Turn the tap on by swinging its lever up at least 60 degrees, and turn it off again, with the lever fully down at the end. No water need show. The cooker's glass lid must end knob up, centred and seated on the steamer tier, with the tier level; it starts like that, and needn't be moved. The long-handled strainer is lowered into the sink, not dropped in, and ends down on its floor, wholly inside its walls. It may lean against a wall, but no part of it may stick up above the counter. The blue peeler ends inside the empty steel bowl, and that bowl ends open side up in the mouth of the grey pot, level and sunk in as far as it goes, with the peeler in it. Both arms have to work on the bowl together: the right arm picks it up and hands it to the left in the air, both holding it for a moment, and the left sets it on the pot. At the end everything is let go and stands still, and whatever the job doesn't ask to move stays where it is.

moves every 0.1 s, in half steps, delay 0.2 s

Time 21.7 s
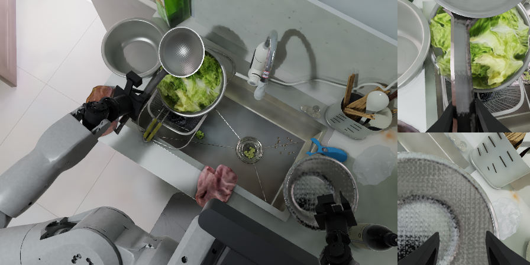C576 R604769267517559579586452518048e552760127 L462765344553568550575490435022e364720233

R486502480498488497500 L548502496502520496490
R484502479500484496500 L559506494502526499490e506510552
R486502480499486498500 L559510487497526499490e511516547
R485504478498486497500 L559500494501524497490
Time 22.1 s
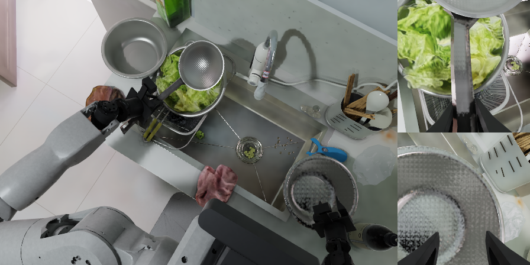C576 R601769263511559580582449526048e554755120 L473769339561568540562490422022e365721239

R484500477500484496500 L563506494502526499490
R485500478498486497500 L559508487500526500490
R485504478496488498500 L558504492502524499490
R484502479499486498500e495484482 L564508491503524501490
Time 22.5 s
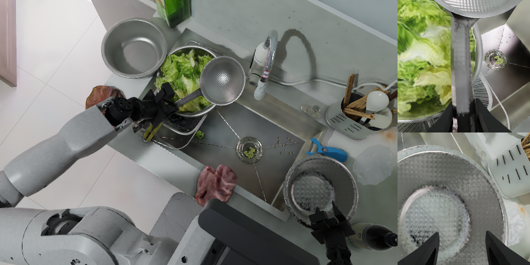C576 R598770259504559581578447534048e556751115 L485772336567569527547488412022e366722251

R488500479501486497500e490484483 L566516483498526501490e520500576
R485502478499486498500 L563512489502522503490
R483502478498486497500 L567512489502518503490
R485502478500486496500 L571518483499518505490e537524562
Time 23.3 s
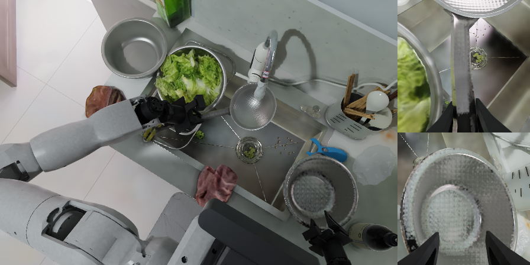C576 R593770251491560580566444549048e557744107 L505779328568573508524489404022e373724272

R486510476498486497500e482490489 L591542462498512513490e577568541
R487512477498486497500e474494494 L593542461498512513490e578568540
R488514479500488496500 L594544460498512513490e585568539
R485514478501488497500 L595544461498510513490e587566540
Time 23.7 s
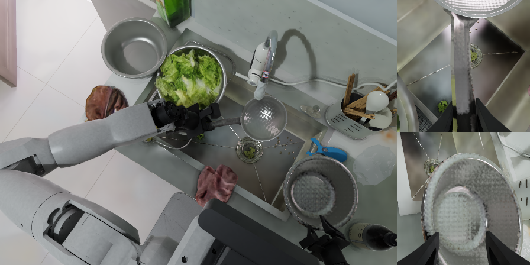C576 R590771247485560578559442556048e555742105 L514786323563577503518489402022e381731278

R489516476498488497500e475496496 L590542464498510513490e586560538
R490518478498488497500e467502503 L579552473497508518490e589554539
R490518478498488497500 L567560485496504521490e584526567
R489516481501488497500 L557560495496502521490e573492592
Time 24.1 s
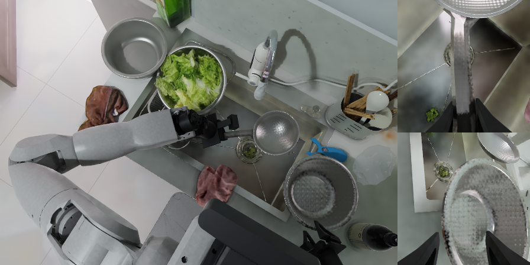C576 R587773243479561576552441562048e552740104 L526794316556583498514489402022e392739284

R494512485499492498500e468508509 L540568502495502524490e568474602
R500508493e456520520 L529584511497500527490e570470603
L524594514498500529490e576472597
R502498503 L519606512497500527490e576482581
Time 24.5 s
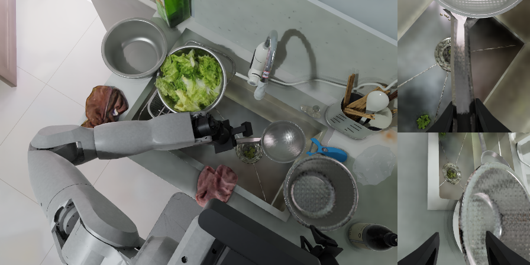C576 R585776240474562574547441566048e548740104 L534803313548588496513488402022e402742292

Re468516521 L513614515499500526490e574492566
Re459522528 L513612515499500522490e571500552
R502498503 L514604513499500514490e564506535
L515584510500498507490
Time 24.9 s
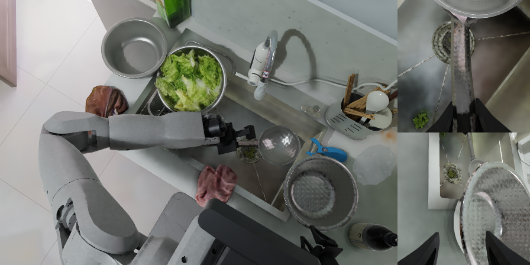C576 R585776240474562574547441566048e543743107 L534819314536593494514488402022e410740301

Re467518526 L514566508
Re453524534 L512562498498500501490
R500500504 L506560490e532506512
L506550490e527500515
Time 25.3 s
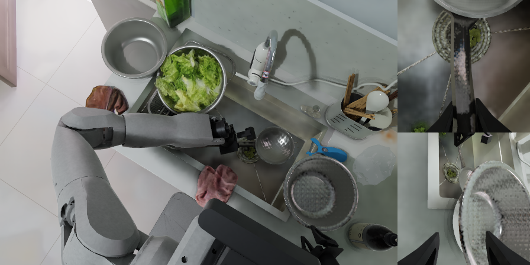C576 R586775240475562574547440565048e538745110 L535835317531595495516490402022e419742305

Re469516527 L510520501
Re458520535 L511514507
R498498504 L504524500
L504528491e518498511
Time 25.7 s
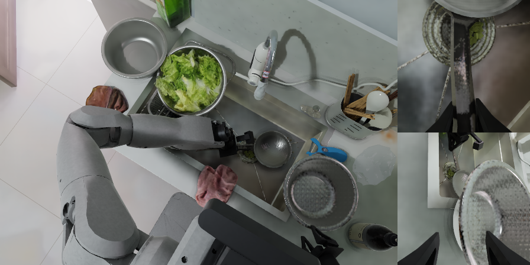C576 R585775240474562574547440565048e534748113 L535843316530595494516489402022e423742306

Re471514526 L499522489e516492516
Re464516534 L494518494
R500496504 L494518501
L495522496
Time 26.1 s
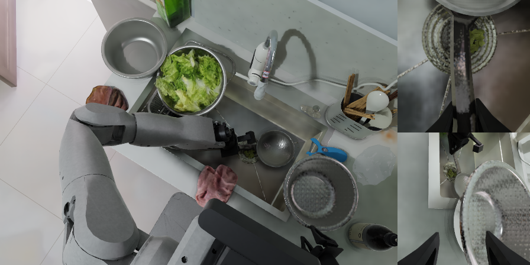C576 R586776240475562574547441566048e529749117 L537846316533594495515489402022e425742308

Re478510522 L492526491
Re474512527 L491528489e515496510
L487524489499500505490e512492514
L487516489497500506490
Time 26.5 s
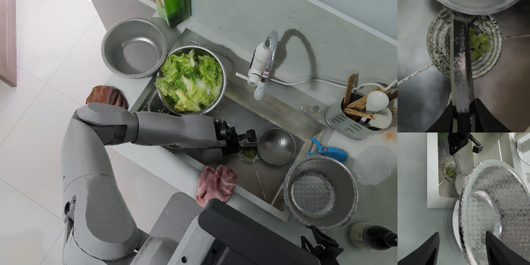C576 R585776240475562575547441565048e526751120 L538847317534594495516490402022e426742309

L491508496
L492510493
L492510493
L491510492
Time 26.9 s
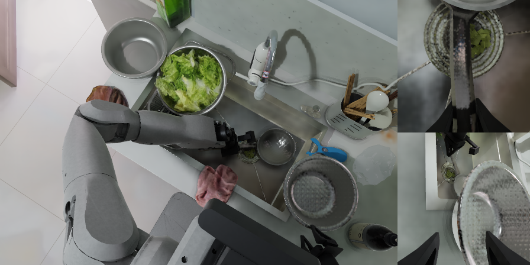C576 R585775240475561575548441564048e523752122 L538849317533594495515490402022e427741310

L494508494
L493508495
L493506495
L494506497
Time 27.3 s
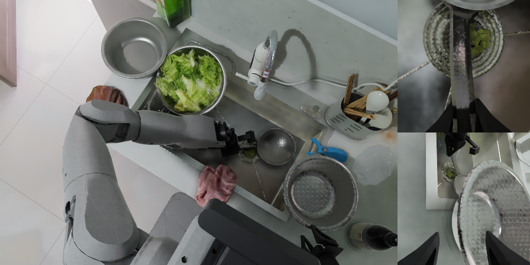C576 R585775240475561575548441565048e523752122 L538849317532594495516489402022e428741310

L494504497
L495504496
L496502498
L498502497
L498502497
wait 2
R496514516500500500492 L499500498500500500519
R491526533500500500492 L499500498500500500519
R490532543500500500495 L502498499500500500517
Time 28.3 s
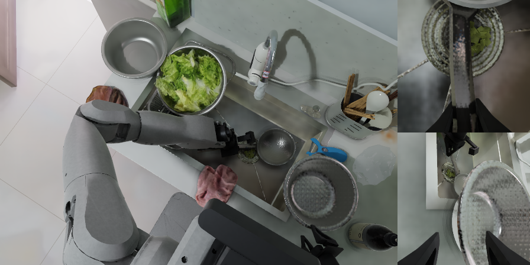C576 R586776240475562575547440565047e524753123 L537850316531595495516489402022e428741310

R489530545 L514490508
R490530543 L516460512506500499506
R489530541 L509434508510502501506e488472523
R493518527e511506503 L508444498505502501500e491472524
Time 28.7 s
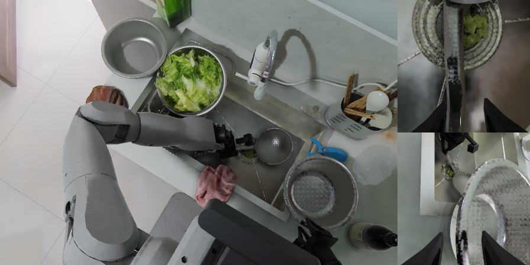C576 R584782247475563574546441566040e524756128 L535851315529596494516489402040e427741310

R498506513503502501460e516498488 L506440510508502502500
R499502503501502502460 L504432516512502505500
R499502498500500500475 L506420503509502504500
R498498501501500502488 L509444504507502500500
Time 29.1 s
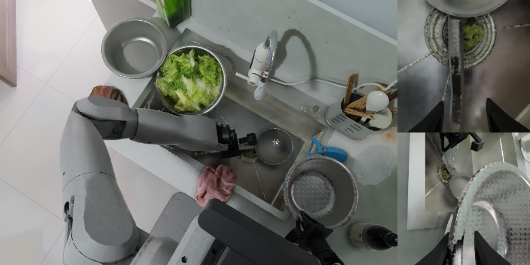C576 R583785252476562575547440565018e524758131 L536840315526597499515495401044e426737313

R498498501501500502488 L514446501506504499500e505466529
R498498501501502502488 L514438501507506500500e509460536
L526416508509508499500
Re508496491 L533430521510504497500
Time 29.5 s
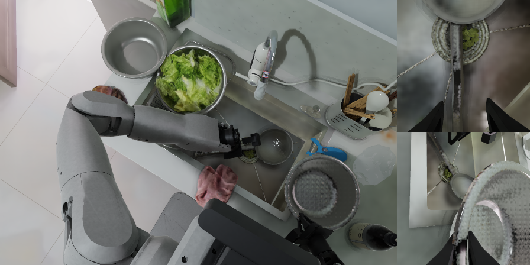C576 R583786252476562575547441565012e525758130 L536830313524597502513499401044e425733316

Re510496490 L527442510505504497500
L523442496504508500500e518464531
L529432490504510500500e523454540
L531438505505508497500
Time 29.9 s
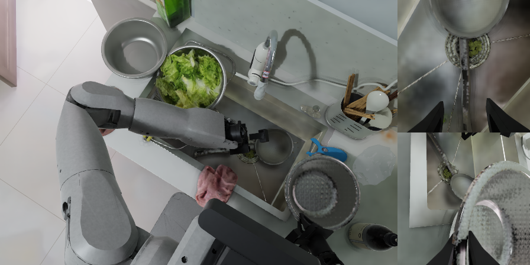C576 R583786252476562575548441565012e526757129 L541817313524597506509504400044e427727321

L541428523509506492500
L535432505507508496500
L531430494506512499500e536438544
L528444493503510498500e531452533
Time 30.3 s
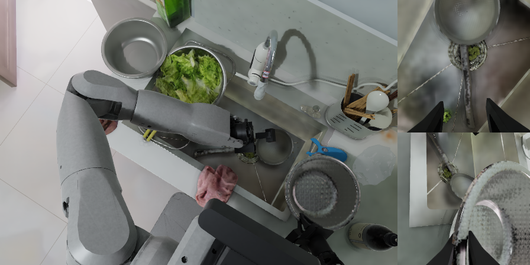C576 R583786252476562575548441565012e526757129 L546806315525596509505508400044e430720327

R495488503 L543428515509508495500
R491474505 L542428508507508496500
R491464508 L543426498505510497500
R496468509 L534442499505508497500
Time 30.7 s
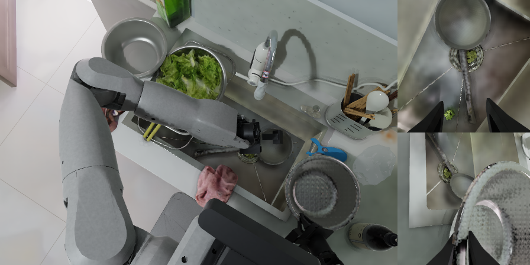C576 R583785252476563574549442565012e526757129 L550797314526596509500509400044e435712332

R491468501503494498490 L543446503507510496505
R485466495502490499490 L550448499505510497505
R483460494503490498490 L551450492503512498500
R477474476503482498490 L563450494502512496500
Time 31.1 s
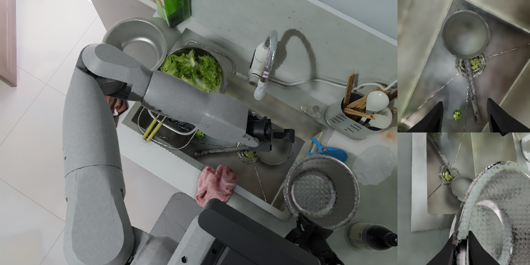C576 R581781252475563574548442566012e526757128 L557786313528596510494512401047e442703337

R471490457502474499490 L572452500504512495500
R467500443499468498490 L575466498502512496500
R473502441498470497490 L576476491502512496500
R472498451501472497490e514474464 L577484493502512496500
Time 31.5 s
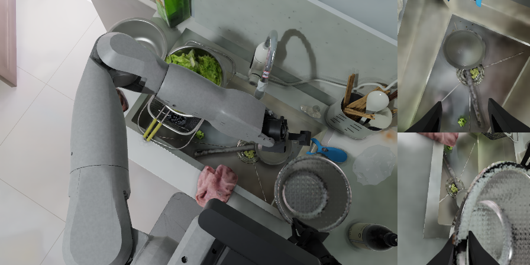C576 R575777247464561570538441571012e530754122 L568779312530595508487513402048e453696340

R473496458502476499490e506480474 L578490492501512497500
R487494477502488499490 L579490494501512497500
R495492496 L579490494501512497500
R501492502 L577492493501510497500
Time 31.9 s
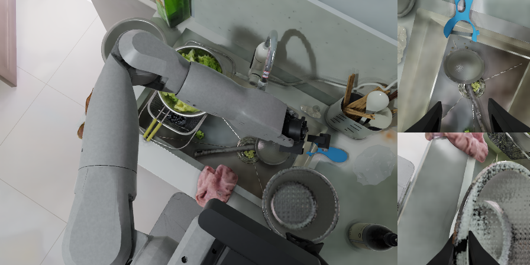C576 R570779236453563562525442578012e534748114 L582777310531595506480512403048e466694340

R502492503e486510515 L578492495500510496500e562506488
R502492503e480512518 L580494491500512496500e563510485
R503494505 L578498492501510497500
R500494504 L546506488500506500500
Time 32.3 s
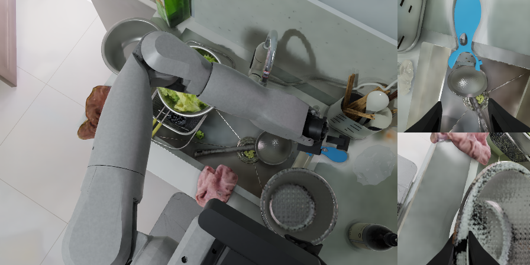C576 R569778236452563561523442578012e533748114 L596775310533594503473513405048e479693339

L532518488502504503500
L528526493503504505500
Re482508517 L529530502505504504500
Re480510518 L521516493e525516488
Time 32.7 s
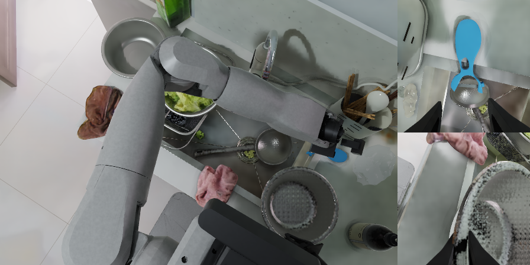C576 R569778236452562562524441577012e531749116 L605778308532595502469513406048e488694336

L515514489501502502500e519514489
L508520491500500504500
L505522497501500506500
L508516493
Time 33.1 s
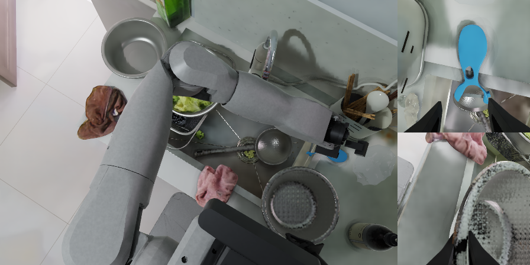C576 R570777237453562562524441577012e529750118 L609782308530595504468514406048e493695334

L508512493500502504500
Re488506511 L505514497
Re488506511 L507512496502500503500
L507506496
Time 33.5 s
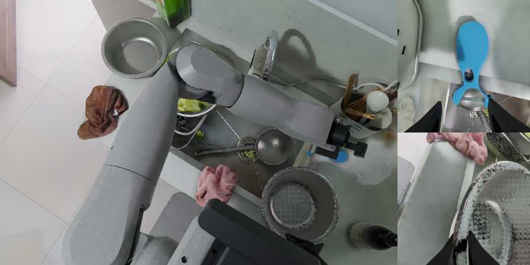C576 R570778236452563562523441578012e529750118 L609786308527596504467513406048e496696333

L505502497
hold
hold
L504498502
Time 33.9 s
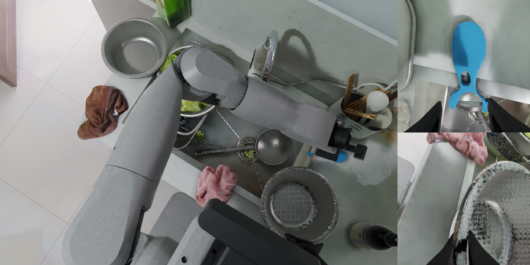C576 R570778236452563562523441578012e527751119 L610788307525597505467513406048e498696332

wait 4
L502516499500502500500
L503532498500504500500
L503540498
L505542497499504498500e497550486
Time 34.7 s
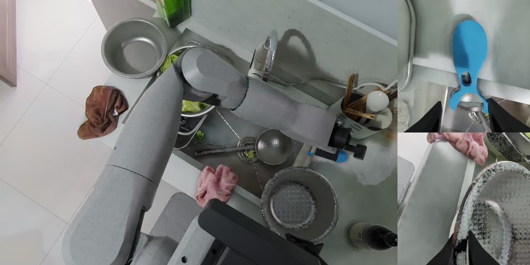C576 R570778236452563562523441578012e528751119 L610789308525597505467513407048e499697331

L502542492e493554483
L497544495
L493544495
L498536501
